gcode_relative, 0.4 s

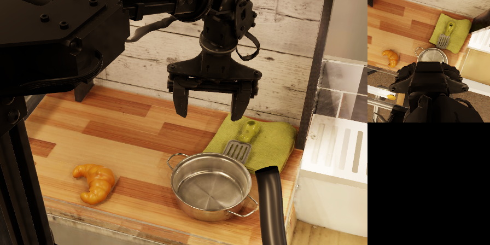R 289 -52 138, 13 10 -99, 26 -96 -6, 49. Camera -208 -183 564, 71 23 -66, 31 -95 0

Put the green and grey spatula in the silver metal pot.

G91 G1 X33.7 Y-8.9 Z-23.7 A-0.6 B2.5 C-6.8 S49.2
